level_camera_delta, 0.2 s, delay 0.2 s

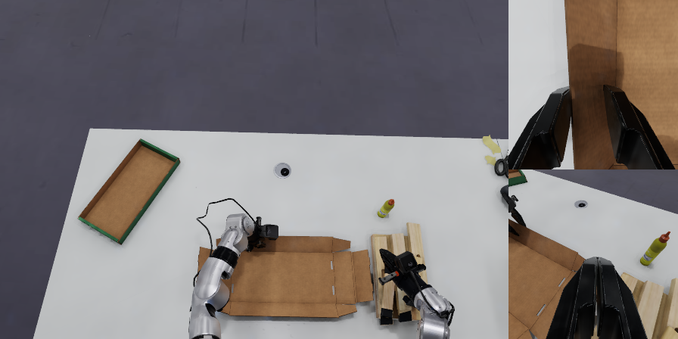R 302 944 240, -38 44 81, 91 0 42, 0. L 7 1107 319, 36 93 2, -3 3 -100, 26. Camera 1137, -2 89 45, 100 2 0

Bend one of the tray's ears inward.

R500500500500500500500 L499505482498500502474
